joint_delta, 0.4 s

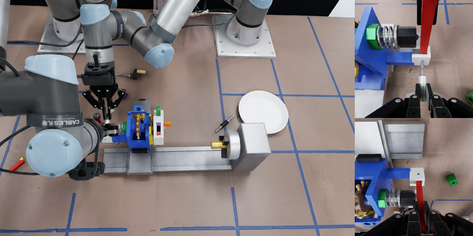R joints 97 -55 66 -68 -87 5, 544 -161 160, -57 -2 -82, 2 -100 1, 12. L joints -138 -123 -100 -22 116 -44, 463 -162 85, 57 2 -82, 3 -100 0, 12. Camera 869 17 792, -49 6 -87, 2 100 5

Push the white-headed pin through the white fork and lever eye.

R500500500500500500488 L505498506501497505488
